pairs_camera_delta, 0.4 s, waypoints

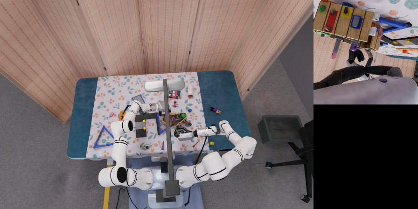R 138 164 1274, -46 -46 76, -75 66 -6, 0, tips -5 102 108, -21 105 142, -26 82 95, -39 82 75, -56 86 66. L 60 81 1393, 16 82 55, 89 -37 29, 0, tips 11 97 104, 37 110 135, 39 81 90, 54 82 79, 65 87 60. Camera 1359, -2 -46 -89

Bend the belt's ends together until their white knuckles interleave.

R: position x=-3 y=+23 z=+42 rotation rx=-12.2 ry=+2.8 rz=+12.2 thumb thumb_x=+0 thumb_y=+0 thumb_z=+0 index index_x=+0 index_y=+0 index_z=+0 | L: position x=+0 y=+1 z=+0 rotation rx=+0.1 ry=+0.0 rz=-0.3 thumb thumb_x=+0 thumb_y=+0 thumb_z=+0 index index_x=+0 index_y=+1 index_z=+0 ring ring_x=+0 ring_y=+0 ring_z=+0
